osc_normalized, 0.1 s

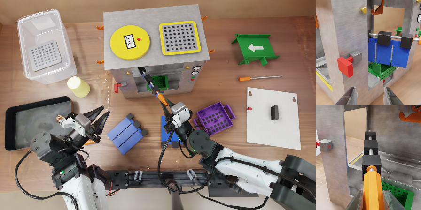R 255 7 187, 85 52 -6, 53 -85 3, 16. L 224 210 205, 76 -64 -7, -65 -76 -1, 24. Camera 64 30 783, 30 0 -96, -2 -100 -1

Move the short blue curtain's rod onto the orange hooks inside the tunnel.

[0.039, 0.074, 0.002, 0.006, -0.003, -0.093, 1.00, 0.000, 0.000, 0.000, 0.000, 0.000, 0.000, 0.49]
